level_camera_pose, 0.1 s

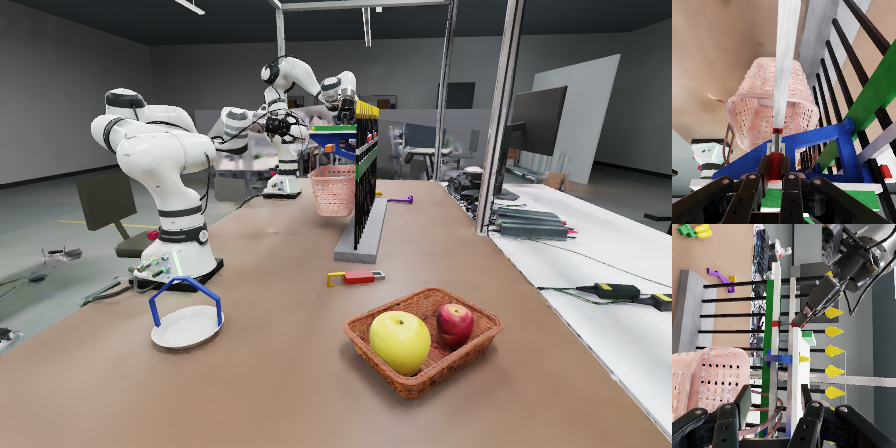R -142 55 1457, 98 21 5, 21 -98 2, 52. L 42 50 1540, -6 73 -69, 100 -1 -10, 16. Camera 454, 0 32 95, 100 0 0
R464514614598521505521402502052 L511512635494573431600499490016

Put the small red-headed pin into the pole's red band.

L510513635494573432600499490000
